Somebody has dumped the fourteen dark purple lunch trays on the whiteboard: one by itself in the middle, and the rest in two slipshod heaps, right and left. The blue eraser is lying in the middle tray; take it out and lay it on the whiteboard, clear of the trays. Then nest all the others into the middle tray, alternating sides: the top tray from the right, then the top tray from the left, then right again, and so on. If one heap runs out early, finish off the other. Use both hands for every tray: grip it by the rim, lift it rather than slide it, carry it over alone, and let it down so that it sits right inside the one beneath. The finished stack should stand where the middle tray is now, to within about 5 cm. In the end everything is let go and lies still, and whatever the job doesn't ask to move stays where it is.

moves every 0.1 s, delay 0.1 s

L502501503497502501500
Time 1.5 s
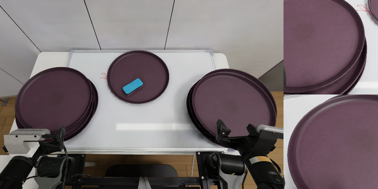C566 R581630277508553584599508485100 L419631274499557582600502501101

L503502505494503501500
L508502513489507503500
L512500519485510504500
L516496525485513505500
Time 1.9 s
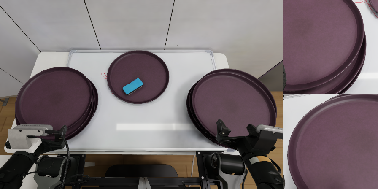C566 R581630277508553584599508485100 L421633277501567574600504496101

L519493528486513504500
L525491537485516504484
L530491545484518505484
L538494555484520506492
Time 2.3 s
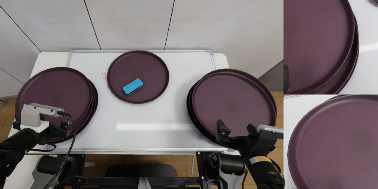C566 R581630277508553584599508485100 L426632286506579560598507481090

L544498561485520505500
L548505563487519505500
L550511562488519505500
L553518559490518504500
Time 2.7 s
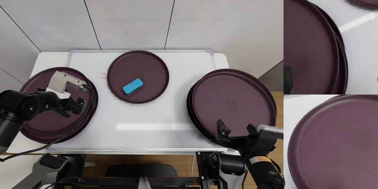C566 R581630277508553584599508485100 L439632305511590541591508459086

L555524557490518503500
L556530552492517502500
L557535548493516502500
L557540543494515502500
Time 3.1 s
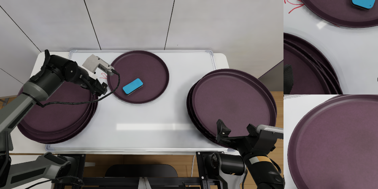C566 R581630277508553584599508485100 L456642324512596526580506441086

L557544540494514502500
L556548534495514501500
L556551530495514501500
L551550523496512501500
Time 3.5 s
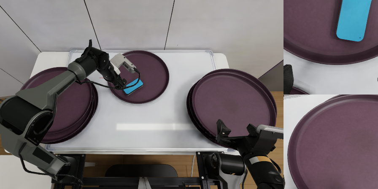C566 R581630277508553584599508485100 L475661338512598515568502427086

L547548518496511501500
L536537512498509500500
L527527508499507499500
L517514504500504499500
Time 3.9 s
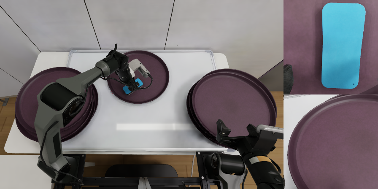C566 R581630277508553584599508485100 L486675343511599509561500421086

L511504503
L508500502
L506498502
L505499501
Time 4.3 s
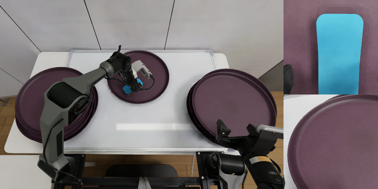C566 R581630277508553584599508485100 L488677344512599509559500420086

L505500500
L504500500
L503500500
L502499500
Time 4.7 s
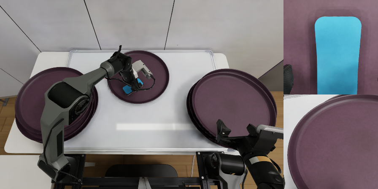C566 R581630277508553584599508485100 L489677344512599509559500419086

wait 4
L502503501
L505507501
L505513501
L504519501500501499500
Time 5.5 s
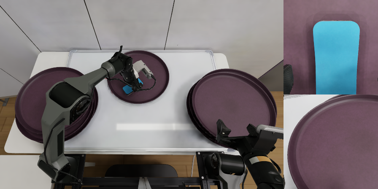C566 R581630277508553584599508485100 L490678344513599509558500419086

L502518501
L500517500
L498512498
L497507498
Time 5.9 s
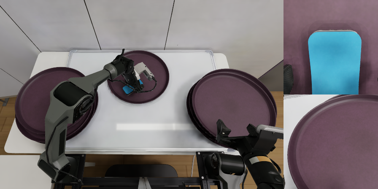C566 R581630277508553584599508485100 L492683345514598510558500418086

L497505498499499501460
L497504498499499501460
L497504497499499501460
L497504497499500501460
